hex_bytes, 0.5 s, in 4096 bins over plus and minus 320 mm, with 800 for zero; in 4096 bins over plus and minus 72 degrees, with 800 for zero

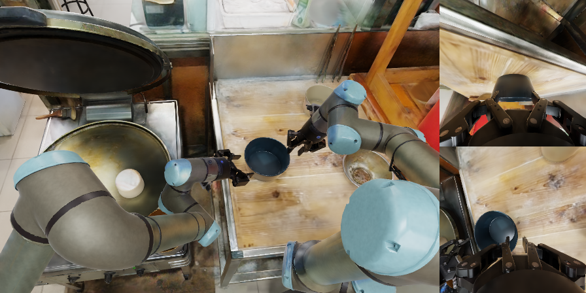R 305 809 522, -21 98 3, 97 21 -12, 35. L 133 865 489, 74 54 40, -48 0 88, 80. Camera 940, 4 83 55, 100 -5 0

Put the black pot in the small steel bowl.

7F88389918008008009687FE8007FF800800800176
